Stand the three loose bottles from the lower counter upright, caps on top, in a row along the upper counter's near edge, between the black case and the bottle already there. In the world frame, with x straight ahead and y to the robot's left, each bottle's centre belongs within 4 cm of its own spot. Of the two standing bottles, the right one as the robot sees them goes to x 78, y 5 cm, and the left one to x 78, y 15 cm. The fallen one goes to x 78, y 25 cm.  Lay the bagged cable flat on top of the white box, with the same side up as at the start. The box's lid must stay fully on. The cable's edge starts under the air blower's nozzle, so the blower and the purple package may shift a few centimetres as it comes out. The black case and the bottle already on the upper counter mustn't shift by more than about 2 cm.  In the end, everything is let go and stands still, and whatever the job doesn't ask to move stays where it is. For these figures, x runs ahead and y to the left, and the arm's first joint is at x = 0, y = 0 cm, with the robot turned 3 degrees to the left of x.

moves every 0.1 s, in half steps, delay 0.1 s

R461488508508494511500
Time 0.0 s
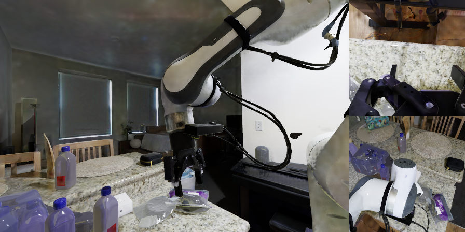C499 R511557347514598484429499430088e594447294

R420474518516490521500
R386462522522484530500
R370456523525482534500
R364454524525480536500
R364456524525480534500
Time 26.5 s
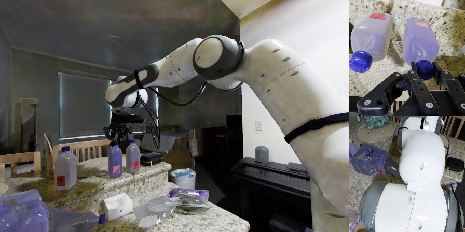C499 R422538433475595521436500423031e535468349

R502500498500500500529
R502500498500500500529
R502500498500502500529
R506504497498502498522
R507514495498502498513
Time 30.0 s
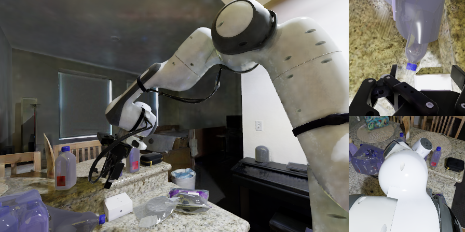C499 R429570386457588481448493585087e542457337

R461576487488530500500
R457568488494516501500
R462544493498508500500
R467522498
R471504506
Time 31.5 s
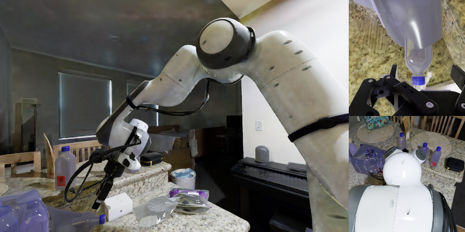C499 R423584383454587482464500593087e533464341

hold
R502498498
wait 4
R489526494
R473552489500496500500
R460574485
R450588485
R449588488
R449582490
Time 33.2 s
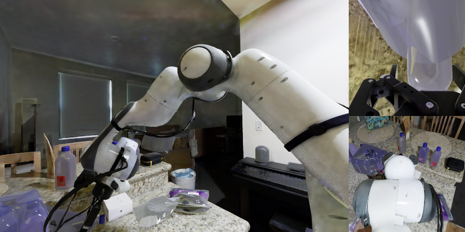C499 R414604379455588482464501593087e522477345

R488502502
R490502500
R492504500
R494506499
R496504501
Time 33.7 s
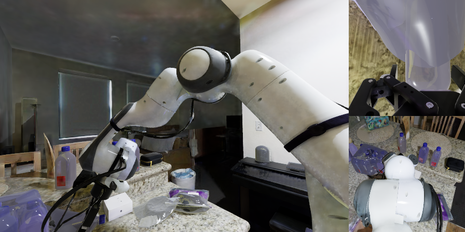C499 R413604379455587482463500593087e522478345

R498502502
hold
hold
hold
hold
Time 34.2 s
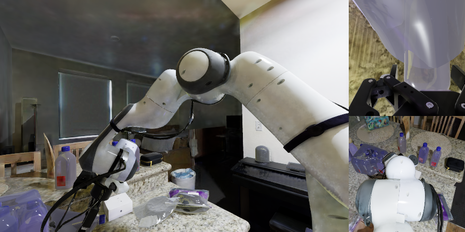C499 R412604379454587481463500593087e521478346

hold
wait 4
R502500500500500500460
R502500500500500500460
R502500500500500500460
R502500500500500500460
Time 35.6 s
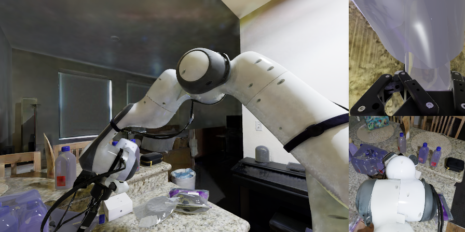C499 R412604379454587481463500593054e521478346

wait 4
R503482495504500489490
R503464493506500480490
R509438492516500458490
R513414491523502440490
R531398504525498440490
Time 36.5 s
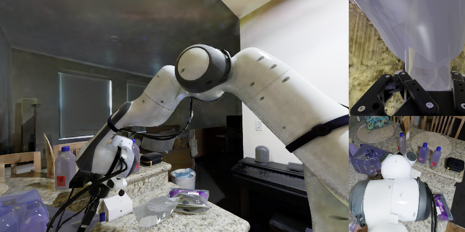C499 R414602379464592485461500592054e520477341

R548390517526494446490
R573390539525490452490
R592392555526486454490
R589386558528482456490
R580376554530478457490
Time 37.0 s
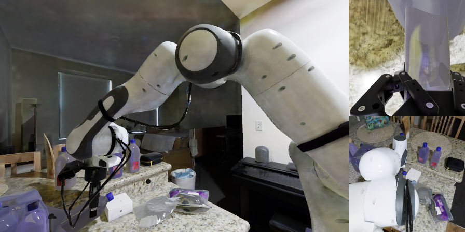C499 R427588383500600499451501587054e521470330

R550382537541466468490
R525392526548452476490
R509400513553442481490
R507408507554436485490
R499406506555432489490
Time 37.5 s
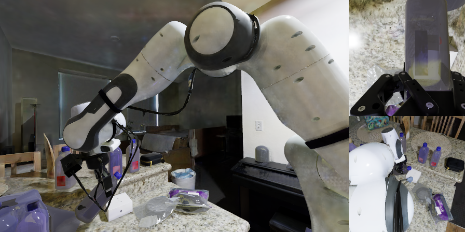C499 R432574388513595528426490566054e525465324

R498404509555430491490
R496398509553430492490
R493396507553430492490
R491396506551430492490
R489396504552430494490
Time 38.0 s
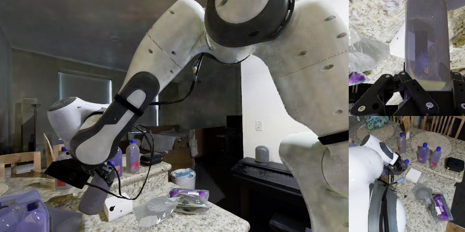C499 R430564388499579561404483521054e532459317

R485398505552430494490
R483402507552430496490
R480406510552430496490
R478410512552430496490
R468410523544440497490
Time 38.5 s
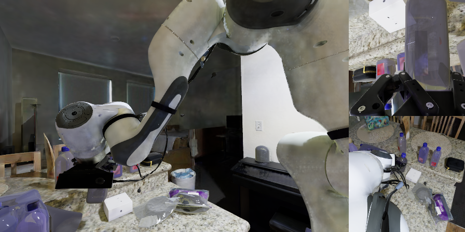C499 R427555389475560576404491475054e539454316

R459408530539448501490
R439412555527466505490
R423418576518480507490
R407430598512490508490
R392442613514494508490
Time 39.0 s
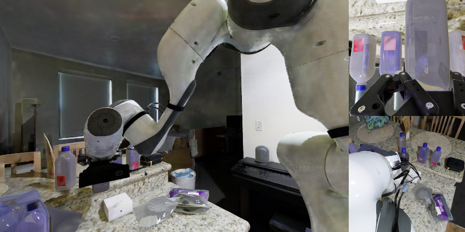C499 R422548395457550575413500451054e540454318

R386456618511496506490
R382466617511496506490
R391472597511496504490
R403476578511494506490
R424486549511494506490
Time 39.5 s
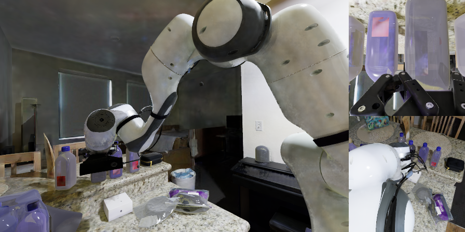C499 R410548414457549576413500451054e528462323

R441492530509494506490
R455492519509496506490
R460488514508496509490
R466484513508496509490
R470492512507496507490
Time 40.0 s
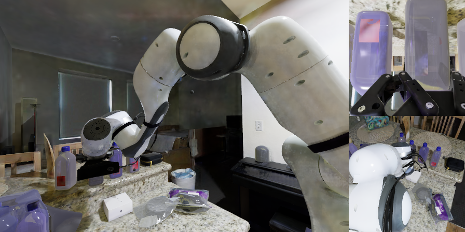C499 R405553417456549576414501450054e522468326

R474490511507498507490
R475490509507498505490
R477490509505498505490
R477490509505498505490
R477490509505498505490
R477490509505498505490
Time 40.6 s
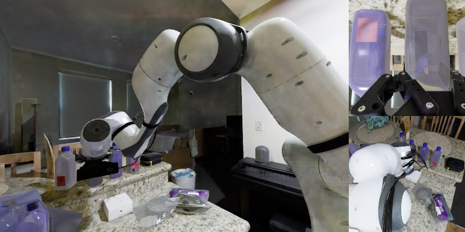C499 R404553418456548576414501449054e521469326

R479490508505498505490
R485492505505498503490
R491492504
R496492503
R500492502
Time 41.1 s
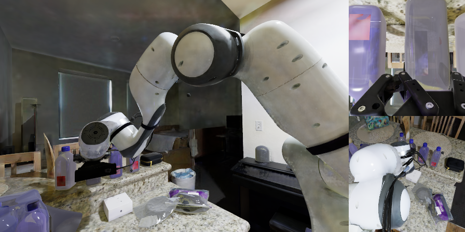C499 R401553419454545577414500448054e519471326

R502492502
R502492502
R502492502
R502492502
R502492500
R502492500
R502492502
R502492500
R502492500500500500523
R502494500500500500523
R502494498500500500523
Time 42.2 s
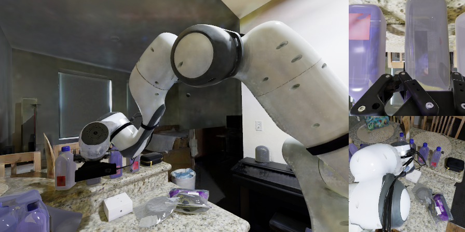C499 R401553419454545577414500449057e519471326

R504498497500500500517
R507510495500500498508
R507520495
R507520495
R505518493
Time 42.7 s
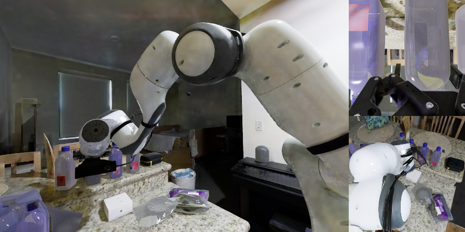C499 R401550419454544577414500448077e520470326

R503514493
R501508496
hold
hold
R514484477
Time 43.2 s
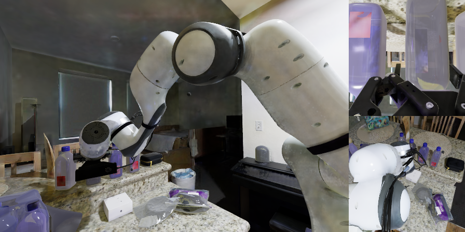C499 R402552418454545577414501448077e520470325

R529468450
R549456429500502502511
R569446417500502502511
R606458426482500489509
R639476440465498478500
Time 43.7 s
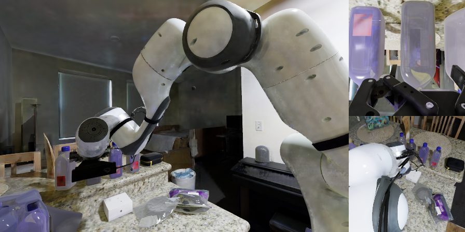C499 R405549409453545576415501447088e526464322

R669496457453496466500
R674510460448492465500
R636508465458490474500
R627516463459488475500
R589512466470490483500
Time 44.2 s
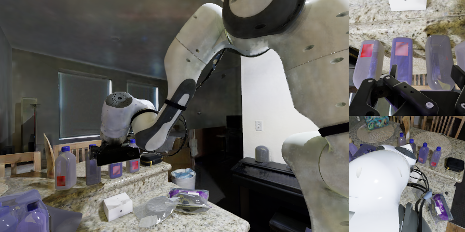C499 R430550404464570562415503447088e544452324

R597520467466490480500
R575514475473492485500
R600526479465492478500
R622538478458490472500
R642552474448490465500
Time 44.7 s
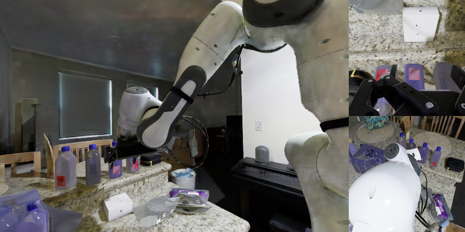C499 R449557399474587541418503443088e555448324

R648556473444488464500
R620562477452488473500
R590568482461490479500
R554578494475494489500
R527586503487496494500
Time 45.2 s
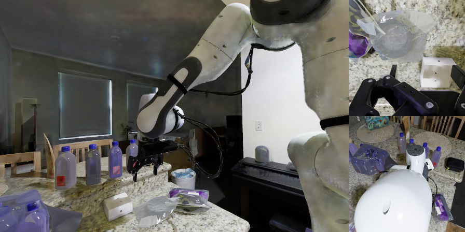C499 R470569396490598515421502438088e559447325

R508564509494498499500
R496538513
R491512516
R489498514
R489492514501500506500
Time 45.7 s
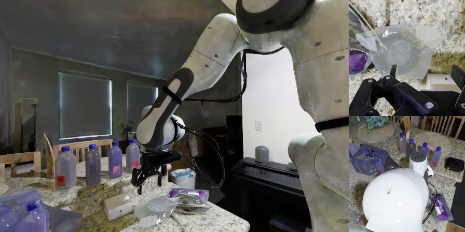C499 R474580394494599511422502437088e553449326

R489492514501500506500
R491492514
R494494509
R495496507
R496498503
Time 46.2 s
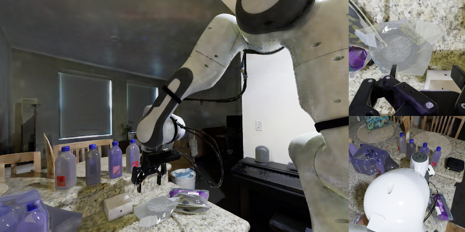C499 R473579396492599511422500437088e553449326

hold
hold
hold
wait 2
R500534502500500498469
R498566502498500498469
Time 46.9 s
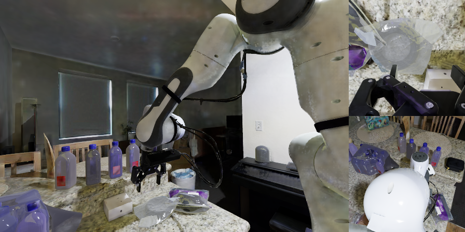C499 R472579396491599511422500437085e551450327

R497588505500500498471
R497600507500500498481
R496596509502500500490
R494588511
R492574512
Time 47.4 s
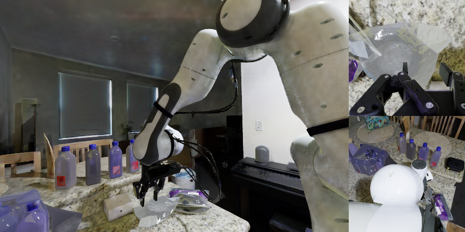C499 R472594396492599510422500438056e543454330

R490564512
R488552512
R490542510
R492526510
R493512507
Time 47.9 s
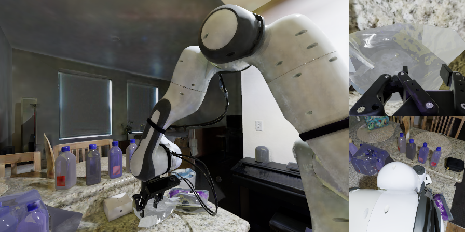C499 R471605398492599510422500438056e535460334

R495502505
R494498503
R496496501
hold
hold
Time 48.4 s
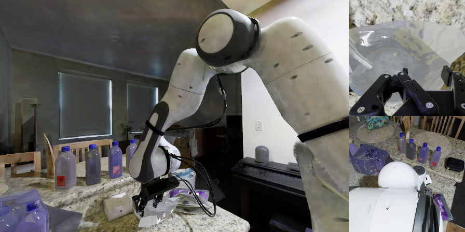C499 R471606398492599511422500437056e534461334

hold
hold
R502500498500500500460
R502500498500500500460
R502500498500500500460
R502500498500500500460
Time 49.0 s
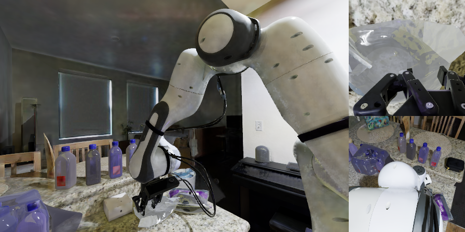C499 R470606398491599511422500437039e534461334

R502500498500500500465
R502500498500500498475
R502500498500500498479
R502500498500500498479
R502500498500500498479
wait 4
R483498487
R465498476
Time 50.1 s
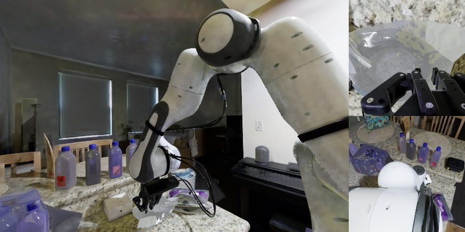C499 R470606398491599511422500437021e534461334

R447496468
R436494466
R441470481
R452446493
R463416507500502500490
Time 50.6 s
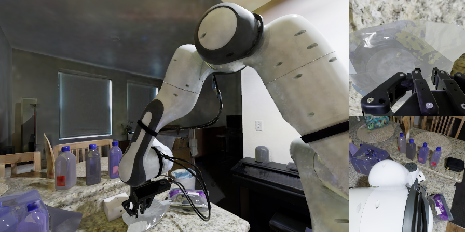C499 R461605390492599510423500436021e532461331

R472394514500500500490
R454396515500498500490
R436410517500498500490
R411442515500496500490
R398470518502496500490
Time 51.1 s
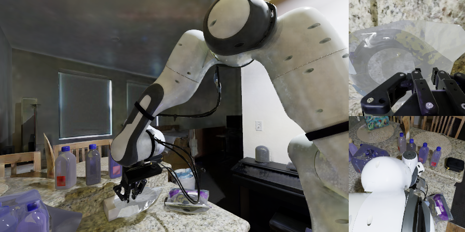C499 R453590392491599509425499434021e535459329

R388492522502494500490
R383506525
R396518529502498498490
R412524531500498498490
R435530533
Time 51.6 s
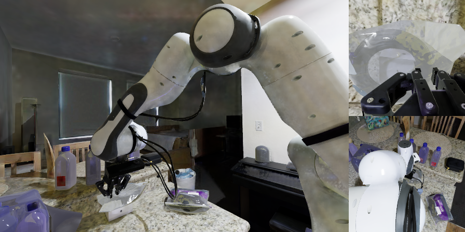C499 R435587393491599510428500431021e528464330

R451534532
R467532527
R476528521
R480516514
R482506510
